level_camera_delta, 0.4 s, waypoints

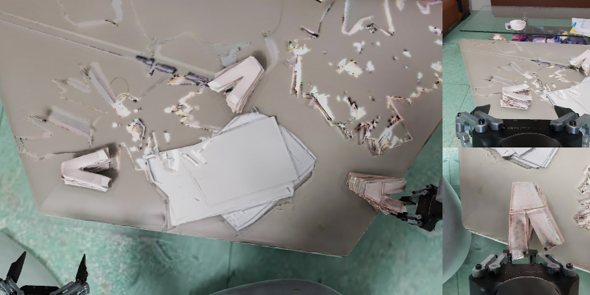R 381 1174 177, -38 92 12, 32 1 95, 24. L -293 968 68, 3 58 81, 100 0 -4, 103. Camera 1208, 0 97 26, 100 0 0

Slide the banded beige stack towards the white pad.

R479499557500473500476
